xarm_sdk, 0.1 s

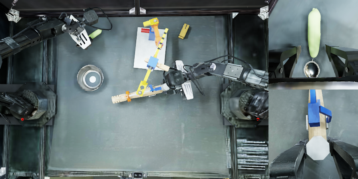R 68 -109 100, -23 70 -68, 97 24 -7, 28. L 312 231 20, 16 -21 -96, -82 -57 -1, 46. Camera 1 -7 855, 8 2 -100, 0 -100 -2
right.set_servo_cartesian([68.2, -108.7, 100.2, -174.1, -46.9, 99.8])
right.set_gripper_position(381)
left.set_servo_cartesian([312.1, 230.9, 20.4, -179.5, -15.2, -55.6])
left.set_gripper_position(624)

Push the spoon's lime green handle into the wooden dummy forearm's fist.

right.set_servo_cartesian([68.1, -108.8, 100.0, -174.0, -46.9, 99.8])
right.set_gripper_position(0)
left.set_servo_cartesian([311.9, 233.1, 14.6, -179.5, -15.3, -55.2])
left.set_gripper_position(639)
